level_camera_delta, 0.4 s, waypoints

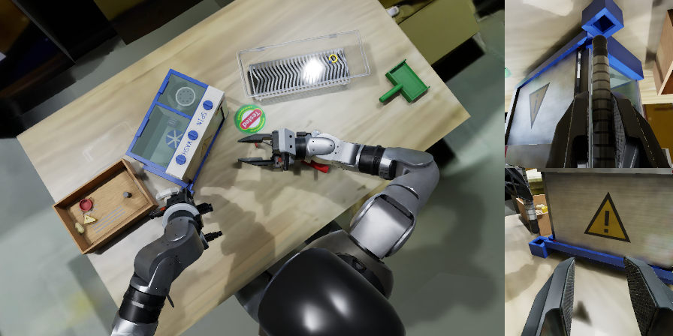R -20 758 159, -100 3 -1, -1 1 100, 35. L -145 734 63, -19 81 55, -94 1 -34, 13. Camera 835, 0 99 16, 100 0 0

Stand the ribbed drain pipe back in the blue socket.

R500500500500500500501 L496507500500499499487
